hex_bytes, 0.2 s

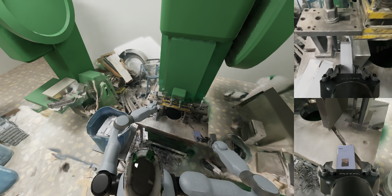R 533 1172 505, -5 79 61, 100 0 8, 84. L 91 1117 815, 21 82 53, 93 0 -36, 35. Camera 1238, -1 74 67, 100 2 0

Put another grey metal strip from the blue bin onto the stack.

80080080080080080029C7F98018027F88007F9877
